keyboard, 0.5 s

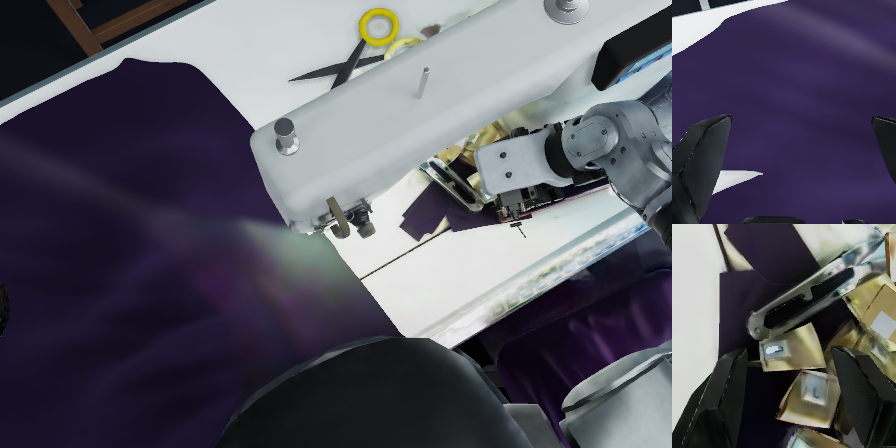R 181 699 223, -46 89 0, -22 -11 97, 49. L -368 616 76, -10 61 78, 99 -4 15, 82. Camera 723, 0 97 24, 100 0 0

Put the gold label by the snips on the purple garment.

R> s1 x49
